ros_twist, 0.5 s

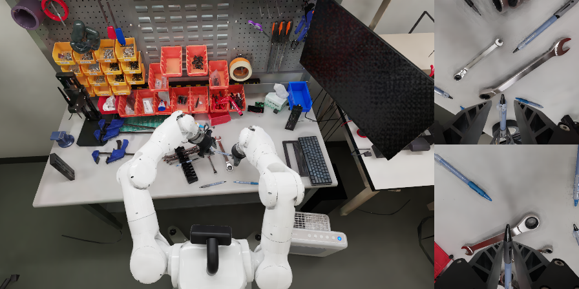R 533 -70 104, 25 21 -94, -95 21 -21, 11. L 554 23 108, 9 -48 -87, 96 -20 21, 27. Camera -103 -26 1216, 53 3 -85, 6 -100 0

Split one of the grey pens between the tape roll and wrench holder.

right_twist: {linear: {x: -0.002, y: -0.008, z: 0.001}, angular: {x: 0.00, y: 0.00, z: 0.00}}
right_gripper: {position: 0.000}
left_twist: {linear: {x: -0.001, y: -0.003, z: -0.001}, angular: {x: 0.00, y: 0.00, z: 0.00}}
left_gripper: {position: 0.000}
